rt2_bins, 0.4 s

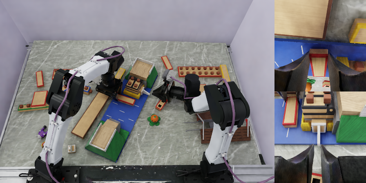R 369 -111 59, 41 88 -25, 91 -42 -1, 12. L 369 69 24, -1 2 -100, 93 -37 -1, 31. Camera -189 9 974, 52 -4 -85, -2 -100 3

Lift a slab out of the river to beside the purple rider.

0 128 128 128 128 128 128 223 120 166 136 128 125 90 255
